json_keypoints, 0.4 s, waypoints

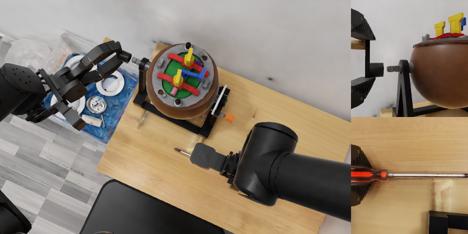R 315 -148 18, 1 -11 -99, 100 2 1, 25. L 457 271 160, 89 -46 0, 0 1 -100, 67. Camera 211 -4 884, 21 9 -97, 42 -91 0
{"right": {"points": [313.1, -135.3, 137.1, 291.9, -148.7, 17.6, 337.2, -147.7, 18.1]}, "left": {"points": [350.3, 326.1, 160.7, 456.9, 271.2, 117.0, 456.8, 270.6, 203.7]}}

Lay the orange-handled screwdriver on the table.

{"right": {"points": [314.4, -135.4, 136.1, 276.4, -148.7, 16.3, 355.8, -147.4, 17.2]}, "left": {"points": [350.3, 326.1, 161.0, 456.8, 271.1, 137.4, 456.9, 270.8, 183.4]}}
